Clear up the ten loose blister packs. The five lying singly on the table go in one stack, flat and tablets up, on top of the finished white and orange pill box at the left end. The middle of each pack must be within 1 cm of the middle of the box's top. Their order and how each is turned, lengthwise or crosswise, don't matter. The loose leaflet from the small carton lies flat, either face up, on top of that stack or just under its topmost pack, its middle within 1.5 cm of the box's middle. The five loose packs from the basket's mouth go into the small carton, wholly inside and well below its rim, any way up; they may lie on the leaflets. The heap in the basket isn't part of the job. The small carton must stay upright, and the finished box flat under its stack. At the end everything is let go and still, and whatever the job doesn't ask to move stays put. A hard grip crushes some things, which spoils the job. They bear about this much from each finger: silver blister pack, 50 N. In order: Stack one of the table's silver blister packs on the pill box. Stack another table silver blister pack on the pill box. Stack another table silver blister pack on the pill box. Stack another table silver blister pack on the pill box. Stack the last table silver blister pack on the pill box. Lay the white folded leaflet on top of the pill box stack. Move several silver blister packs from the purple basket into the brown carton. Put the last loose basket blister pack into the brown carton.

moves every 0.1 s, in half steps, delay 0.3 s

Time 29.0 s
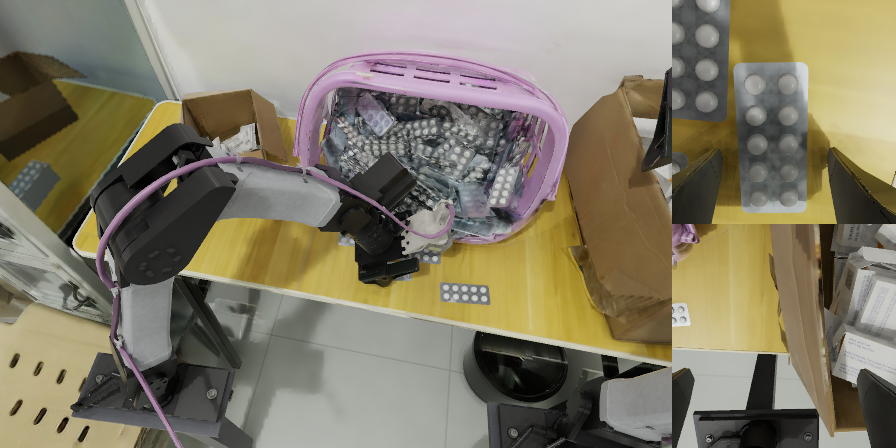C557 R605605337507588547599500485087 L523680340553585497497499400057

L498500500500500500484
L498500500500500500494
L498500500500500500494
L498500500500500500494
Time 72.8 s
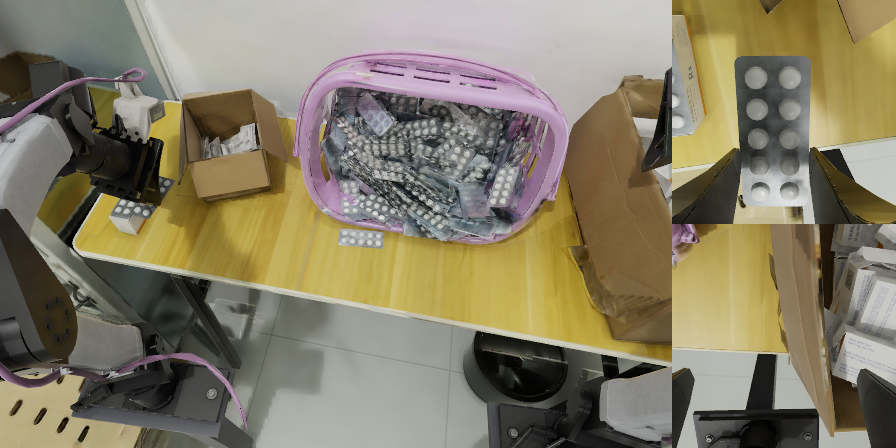C557 R605605337507588547599500485087 L420651361519587546595496468036

L441510538509494503500
L450510531509496503500
L460506527509498503500
L467502524511500504500
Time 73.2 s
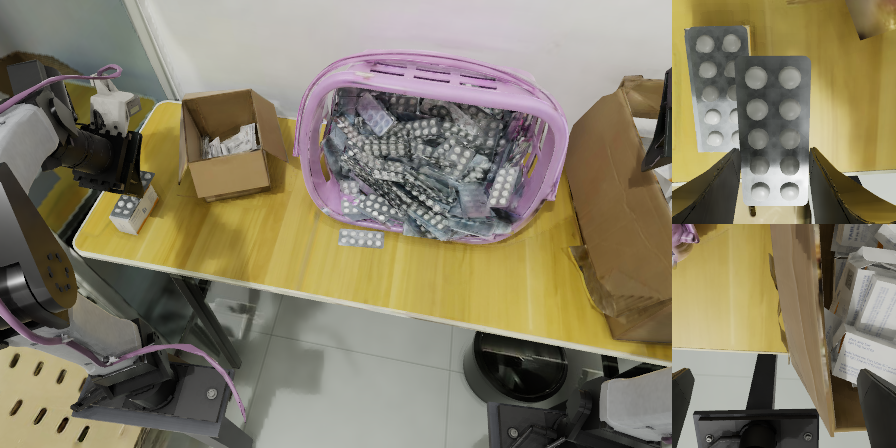C557 R605605337507588547599500485087 L410655366515587547597496476036

L473502519509500503500
L478504512507500503500
L483504507
L487504504
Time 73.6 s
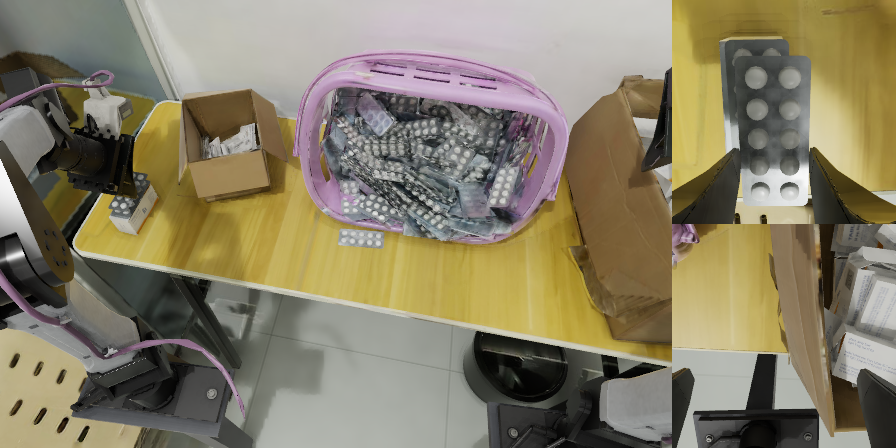C557 R605605337507588547599500485087 L405659370514586549597497476036

L488510502
L488514500
L488516500
L490510500
